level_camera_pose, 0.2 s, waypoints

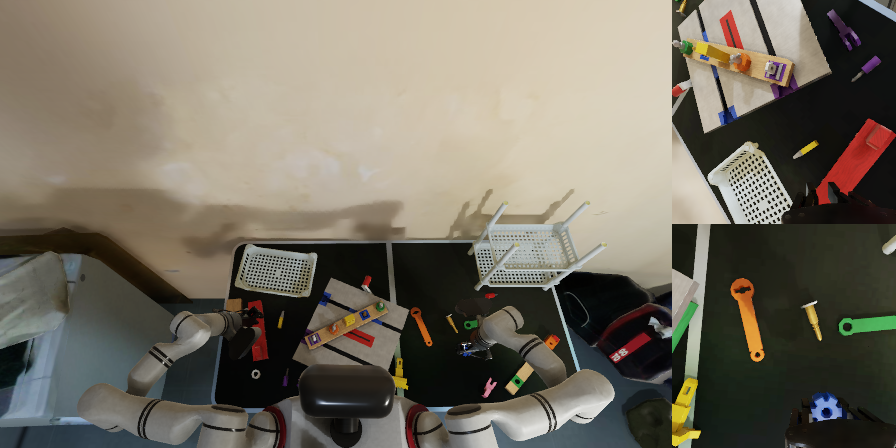R 413 1236 249, 0 100 0, 99 0 12, 34. L -247 1177 334, 30 90 32, -63 44 -64, 18. Camera 1329, 0 87 50, 100 0 0
R603809312500600500599500512034 L438794333530590532437544436018

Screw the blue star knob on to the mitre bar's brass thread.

R595806315500600500596500526000
